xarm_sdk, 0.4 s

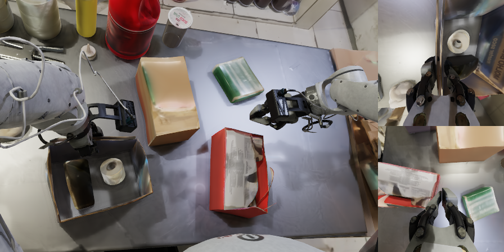R 423 -209 139, -3 69 -73, 100 8 3, 0. L 360 198 82, -8 -30 -95, -99 -12 12, 12. Camera 139 210 857, 32 -30 -90, -7 -95 29
right.set_servo_cartesian([423.4, -209.0, 138.7, 177.5, -43.3, 96.4])
right.set_gripper_position(0)
left.set_servo_cartesian([360.2, 198.0, 81.6, 172.6, -16.4, -81.1])
left.set_gripper_position(82)

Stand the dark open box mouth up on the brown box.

right.set_servo_cartesian([423.3, -209.1, 138.7, 177.5, -43.2, 96.4])
left.set_servo_cartesian([359.7, 199.4, 103.2, 172.7, -16.3, -79.7])
left.set_gripper_position(0)
